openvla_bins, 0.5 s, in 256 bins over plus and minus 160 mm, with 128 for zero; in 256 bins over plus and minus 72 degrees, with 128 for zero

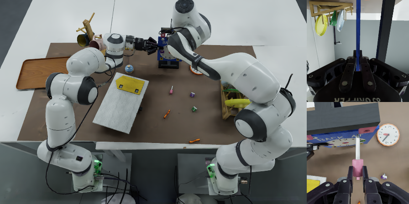R 136 -312 1033, 6 12 99, 99 15 -8, 17. L 50 -337 1172, 99 11 8, 6 -88 47, 8. Camera 1145, 0 -44 -90

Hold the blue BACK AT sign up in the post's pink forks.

128 128 128 128 128 128 0 128 126 123 128 128 128 0
